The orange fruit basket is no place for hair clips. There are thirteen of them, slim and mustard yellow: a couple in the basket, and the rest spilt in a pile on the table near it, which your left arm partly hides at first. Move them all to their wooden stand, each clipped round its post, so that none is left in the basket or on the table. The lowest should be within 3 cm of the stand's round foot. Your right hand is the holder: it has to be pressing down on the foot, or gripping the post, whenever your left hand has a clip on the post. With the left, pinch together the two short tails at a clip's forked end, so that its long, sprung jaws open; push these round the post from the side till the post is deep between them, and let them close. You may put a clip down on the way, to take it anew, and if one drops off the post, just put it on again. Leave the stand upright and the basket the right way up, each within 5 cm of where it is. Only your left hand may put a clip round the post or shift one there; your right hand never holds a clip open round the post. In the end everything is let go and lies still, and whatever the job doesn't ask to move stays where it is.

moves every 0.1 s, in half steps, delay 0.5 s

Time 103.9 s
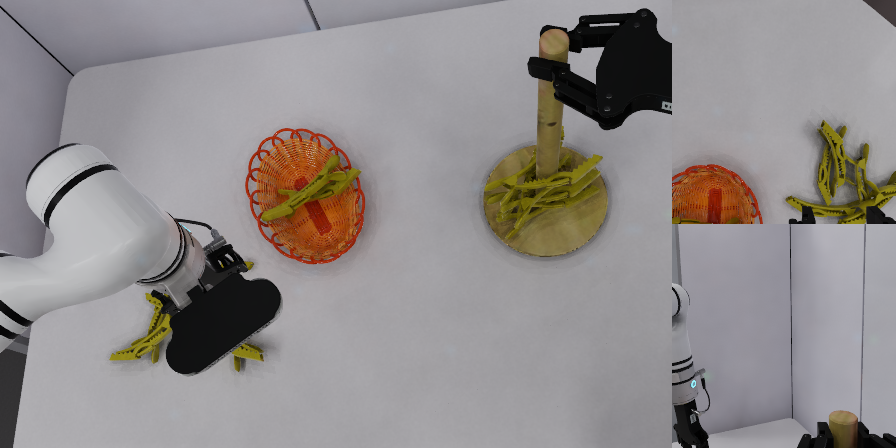C567 R508636330409509541541500591021e573626245 L423689301484598510415491449050e399601256

L490500499491522509500
L488500498489524511500
L494500497491520509500
L498500498485546506500
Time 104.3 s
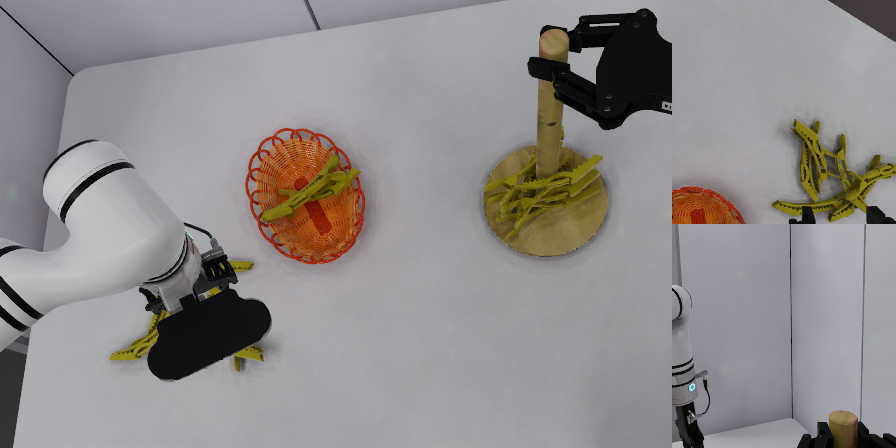C567 R508636330409509541541500591021e573626245 L420689300477597507409481464050e401600258

L500500500476574505500
L500498502476578505500
L501498504476580505500
L501498504474580503500e501494504
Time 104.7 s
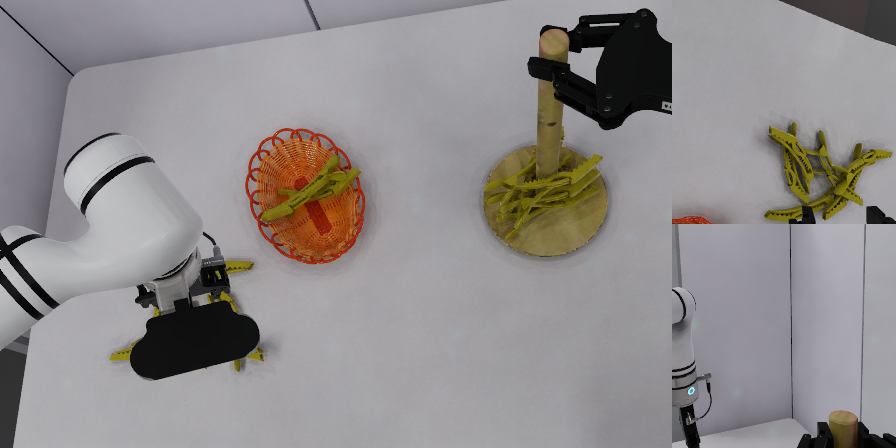C567 R508636330409509541541500591021e573626245 L417689299471596505406472481050e403599261

L502498504474580503500e500496502
L500500500474578505500
L500500500474580503500
L501498504488544502500
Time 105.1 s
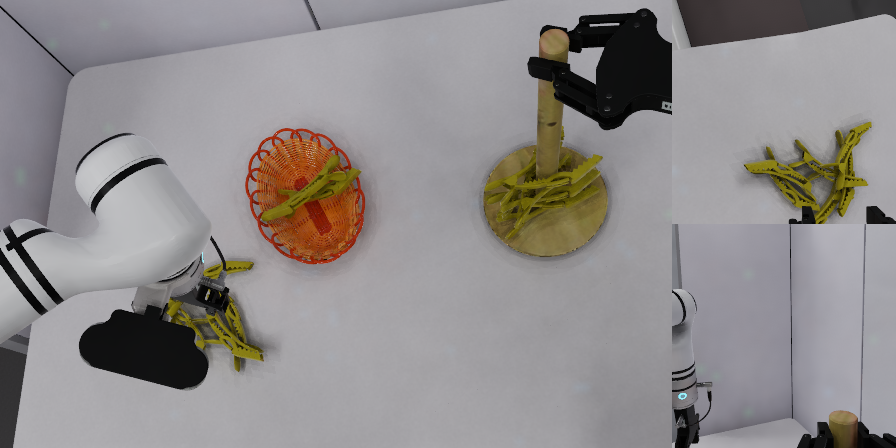C567 R508636330409509541541500591021e573626245 L417689299469595505412470537050e404596262

L498498502500506500500
hold
hold
hold
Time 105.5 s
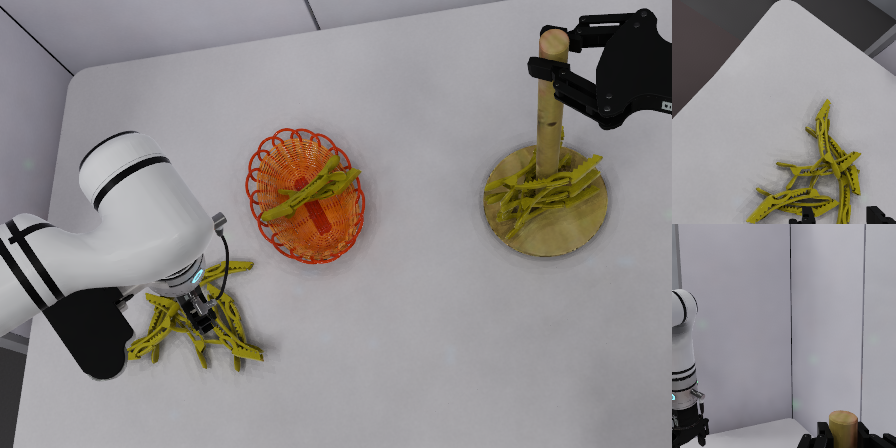C567 R508636330409509541541500591021e573626245 L417689299469595504453481586050e404594263

hold
L486520498498502500507
L471540496498502500507
L465550492
